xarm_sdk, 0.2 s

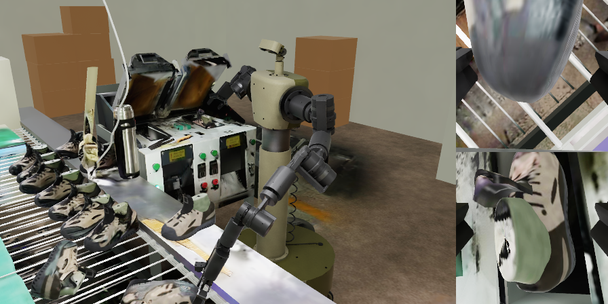R 44 -855 257, 50 -42 -75, -86 -17 -48, 77. L 594 657 23, 39 -15 -91, -43 -90 -3, 76. Camera 863 1675 897, -32 -88 -34, -94 34 0
right.set_servo_cartesian([43.6, -854.5, 256.8, -147.7, -26.8, -94.4])
right.set_gripper_position(848)
left.set_servo_cartesian([594.2, 657.5, 23.5, -177.9, -24.8, -26.1])
left.set_gripper_position(832)

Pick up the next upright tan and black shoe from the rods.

right.set_servo_cartesian([43.5, -854.8, 256.8, -147.7, -26.9, -94.4])
right.set_gripper_position(850)
left.set_servo_cartesian([598.9, 654.2, 21.4, -177.9, -24.8, -26.2])
left.set_gripper_position(850)
